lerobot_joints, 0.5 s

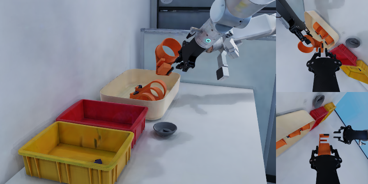R joints 49 68 -66 -91 -76 -11 -29, 530 -191 213, 62 77 -17, -54 57 62, 53. L joints -114 18 119 -99 -11 19 -23, 508 -97 215, 55 -50 -66, -25 66 -71, 18. Camera 339 814 453, 30 -89 -35, -95 -32 0
{"right_j1.pos": 49.0, "right_j2.pos": 68.5, "right_j3.pos": -66.2, "right_j4.pos": -91.2, "right_j5.pos": -75.6, "right_j6.pos": -11.4, "right_j7.pos": -28.6, "right_grip.pos": 75, "left_j1.pos": -113.5, "left_j2.pos": 18.2, "left_j3.pos": 119.2, "left_j4.pos": -98.7, "left_j5.pos": -10.9, "left_j6.pos": 18.7, "left_j7.pos": -22.9, "left_grip.pos": 25}

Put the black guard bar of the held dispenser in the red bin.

{"right_j1.pos": 49.0, "right_j2.pos": 68.5, "right_j3.pos": -66.2, "right_j4.pos": -91.2, "right_j5.pos": -75.6, "right_j6.pos": -11.4, "right_j7.pos": -28.6, "right_grip.pos": 17, "left_j1.pos": -110.4, "left_j2.pos": 14.6, "left_j3.pos": 120.0, "left_j4.pos": -94.1, "left_j5.pos": -9.6, "left_j6.pos": 18.8, "left_j7.pos": -20.9, "left_grip.pos": 27}
